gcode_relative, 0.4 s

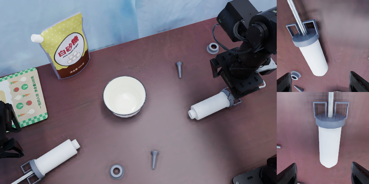R 245 -271 121, 3 6 -100, -100 -8 -4, 66. L 282 253 120, -24 -19 -95, 97 3 -25, 67. Camera 49 37 710, 39 -14 -91, -34 -94 0

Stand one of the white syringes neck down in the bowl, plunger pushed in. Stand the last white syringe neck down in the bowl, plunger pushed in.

T1 G91 G1 X0.0 Y0.0 Z0.0 A0.0 B-0.2 C0.2 S66.4
T2 G91 G1 X-0.5 Y-6.9 Z-8.1 A-1.0 B3.4 C6.6 S66.1
